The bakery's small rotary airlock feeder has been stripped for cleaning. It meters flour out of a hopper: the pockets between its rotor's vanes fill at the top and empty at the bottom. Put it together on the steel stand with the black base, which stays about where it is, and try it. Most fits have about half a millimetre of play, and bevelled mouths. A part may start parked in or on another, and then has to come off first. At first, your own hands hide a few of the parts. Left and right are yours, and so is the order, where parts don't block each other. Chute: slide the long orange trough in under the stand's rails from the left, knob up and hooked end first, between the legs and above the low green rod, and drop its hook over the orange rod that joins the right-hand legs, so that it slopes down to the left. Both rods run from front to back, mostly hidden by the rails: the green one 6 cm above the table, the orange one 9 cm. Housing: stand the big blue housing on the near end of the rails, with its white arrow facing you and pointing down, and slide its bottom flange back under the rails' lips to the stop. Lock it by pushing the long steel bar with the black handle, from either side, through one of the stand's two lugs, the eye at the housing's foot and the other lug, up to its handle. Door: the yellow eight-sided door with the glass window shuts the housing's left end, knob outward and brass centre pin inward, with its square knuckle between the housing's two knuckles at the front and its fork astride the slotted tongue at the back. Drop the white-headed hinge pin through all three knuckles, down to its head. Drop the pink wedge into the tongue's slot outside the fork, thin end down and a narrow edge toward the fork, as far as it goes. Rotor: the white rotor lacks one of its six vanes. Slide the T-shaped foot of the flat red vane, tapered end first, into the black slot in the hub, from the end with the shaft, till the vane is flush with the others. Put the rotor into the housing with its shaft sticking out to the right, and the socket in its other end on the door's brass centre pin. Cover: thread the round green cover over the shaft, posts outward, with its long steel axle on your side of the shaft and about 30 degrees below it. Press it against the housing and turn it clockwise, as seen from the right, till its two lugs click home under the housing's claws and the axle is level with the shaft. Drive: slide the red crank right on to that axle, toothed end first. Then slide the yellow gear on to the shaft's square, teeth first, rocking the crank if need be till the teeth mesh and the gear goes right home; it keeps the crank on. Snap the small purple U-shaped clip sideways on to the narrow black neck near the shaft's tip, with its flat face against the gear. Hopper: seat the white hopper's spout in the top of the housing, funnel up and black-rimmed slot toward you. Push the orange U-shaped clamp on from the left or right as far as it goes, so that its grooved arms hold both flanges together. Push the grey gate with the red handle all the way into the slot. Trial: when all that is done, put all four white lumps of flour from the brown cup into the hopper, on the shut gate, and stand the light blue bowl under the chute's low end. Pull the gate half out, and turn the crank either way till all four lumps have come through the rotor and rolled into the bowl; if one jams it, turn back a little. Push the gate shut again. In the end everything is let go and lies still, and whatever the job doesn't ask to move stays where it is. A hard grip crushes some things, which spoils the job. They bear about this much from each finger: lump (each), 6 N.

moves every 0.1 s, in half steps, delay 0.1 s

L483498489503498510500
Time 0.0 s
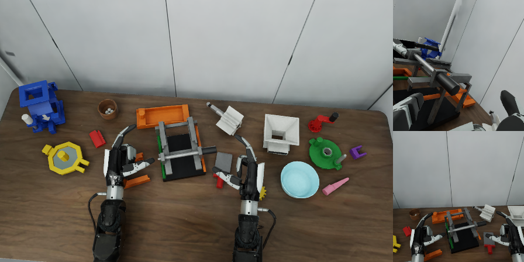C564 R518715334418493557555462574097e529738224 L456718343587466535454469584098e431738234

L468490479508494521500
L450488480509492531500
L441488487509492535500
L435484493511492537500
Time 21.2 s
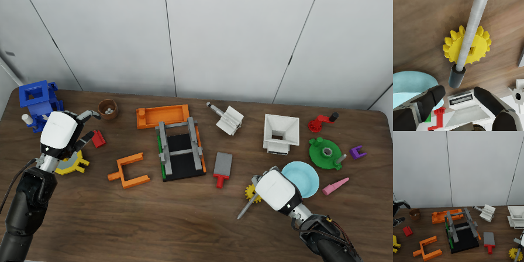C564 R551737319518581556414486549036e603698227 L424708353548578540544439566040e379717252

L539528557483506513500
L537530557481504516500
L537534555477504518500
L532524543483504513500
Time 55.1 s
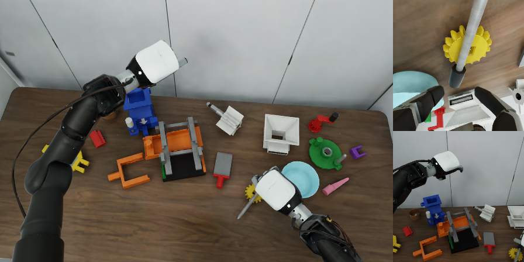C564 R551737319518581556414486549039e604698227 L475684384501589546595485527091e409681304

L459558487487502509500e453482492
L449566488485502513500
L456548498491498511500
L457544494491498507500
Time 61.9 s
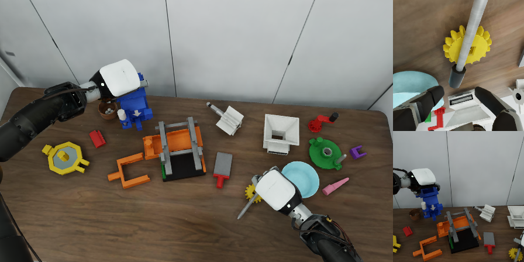C564 R551737319518581556414486549039e604698227 L447696377488595527595503531086e385652298

L540394450508498495490
L551430443
L553456443500504498490
L552472445498506498490
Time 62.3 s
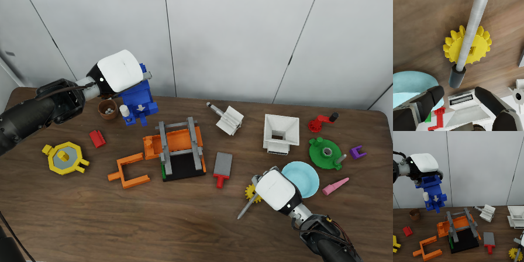C564 R551737319518581556414486549039e604698227 L454679368490595530594499533086e382644295

L531482467
L533486467500504500490
L539490461
L552490445498506500490
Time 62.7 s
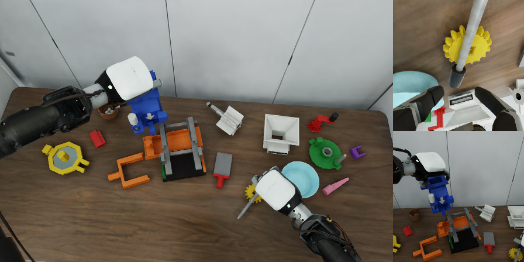C564 R551737319518581556414486549039e604698227 L461676360491595529595499532086e382641295

L541490460500506500490
L539492463502506502490
L542494456502506502490
L550492448502506502490
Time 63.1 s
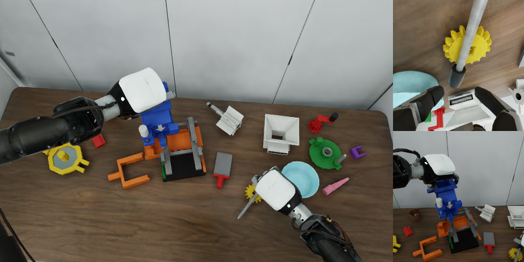C564 R551737319518581556414486549039e604698227 L469675351492596528596500528086e385640296

L539494463502506500490
L539498459502506500490e519516514
L540502452502504500490e524524518
L546504448500506498490
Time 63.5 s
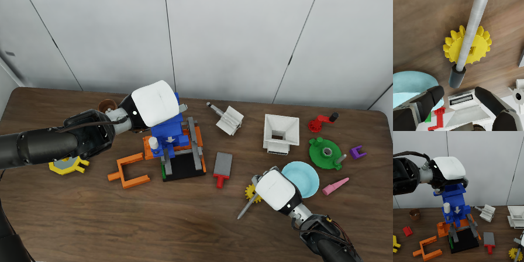C564 R551737319518581556414486549039e604698227 L476674342492595529597500525086e388640298

L537506459500506500490
L523510466498504500490
L518510472e517536515
L516512475498500500490e520560518
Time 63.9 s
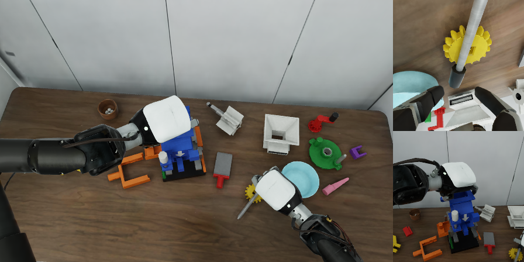C564 R551737319518581556414486549039e604698227 L482675334493596528598501522086e392642301

L516514475
L514514479
L511510485496500498490
L509508487
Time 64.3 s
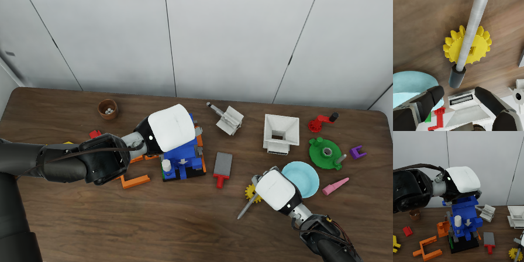C564 R551737319518581556414486549039e604698227 L485677329493596526598502521086e396651304

L507508489
L509508489498500498490
L509510487
L505506494e512536503
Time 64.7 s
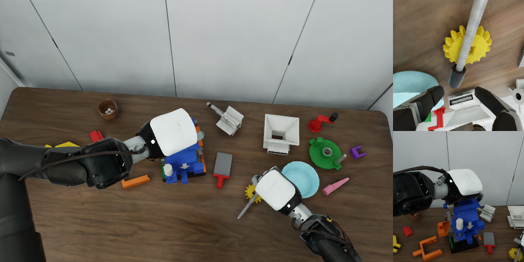C564 R551737319518581556414486549039e604698227 L486678327493597525598502521086e398656305

L504504500
L502504502
L500502502
L498502504
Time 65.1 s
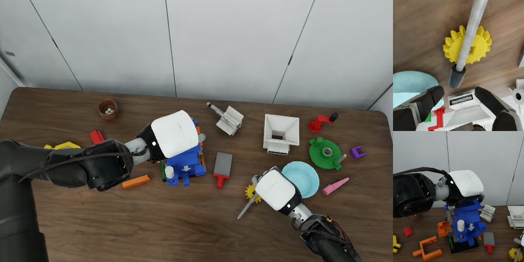C564 R551737319518581556414486549039e604698227 L487679326493597524598502521086e399659305

L498502504
hold
hold
hold
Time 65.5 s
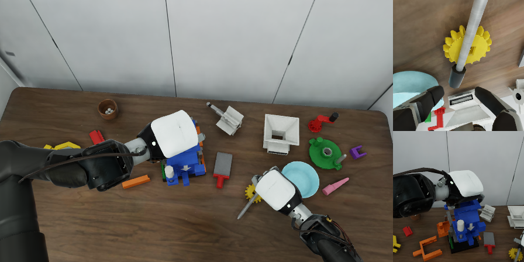C564 R551737319518581556414486549039e604698227 L486679326493597524598502521086e399660305

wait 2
L502500500502502498490
L502508500
L500516500e506536499
L500520498e508542499
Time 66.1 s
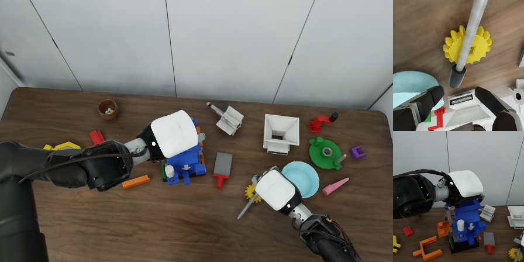C564 R551737319518581556414486549039e604698227 L486679327494596526598500521086e399661305

L501524494
L502524496
L502522498
L502522496e508534497
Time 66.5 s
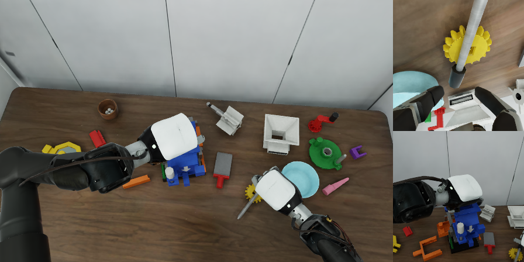C564 R551737319518581556414486549039e604698227 L486683327494597525598500521086e400668305

L502524496e508540495
L501524494
L502524496
L500514504
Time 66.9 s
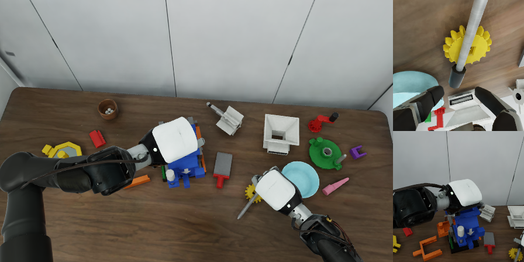C564 R551737319518581556414486549039e604698227 L486687327494597525598500521086e400673304

L499508508
L499502512e504516498
L499502512e506516497
L499502510
